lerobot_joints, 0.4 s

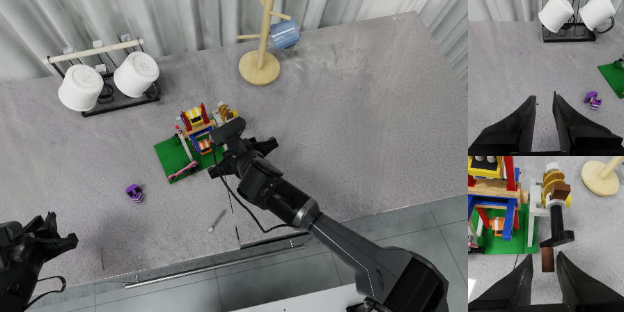R joints 35 106 -90 -33 46 39, 436 -67 116, 66 4 -75, 24 -96 17, 26. L joints 15 62 -50 -32 31 34, 327 338 179, 82 0 -57, 0 -100 1, 18. Camera 141 -2 759, 39 -7 -92, -20 -98 -1
{"right_j1.pos": 35.1, "right_j2.pos": 105.7, "right_j3.pos": -90.1, "right_j4.pos": -33.1, "right_j5.pos": 45.7, "right_j6.pos": 38.7, "right_grip.pos": 26, "left_j1.pos": 14.7, "left_j2.pos": 62.4, "left_j3.pos": -50.4, "left_j4.pos": -32.4, "left_j5.pos": 30.9, "left_j6.pos": 33.8, "left_grip.pos": 18}

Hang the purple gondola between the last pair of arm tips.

{"right_j1.pos": 36.6, "right_j2.pos": 102.7, "right_j3.pos": -89.7, "right_j4.pos": -32.7, "right_j5.pos": 49.4, "right_j6.pos": 38.4, "right_grip.pos": 27, "left_j1.pos": 14.7, "left_j2.pos": 62.4, "left_j3.pos": -50.4, "left_j4.pos": -32.4, "left_j5.pos": 30.9, "left_j6.pos": 33.8, "left_grip.pos": 18}
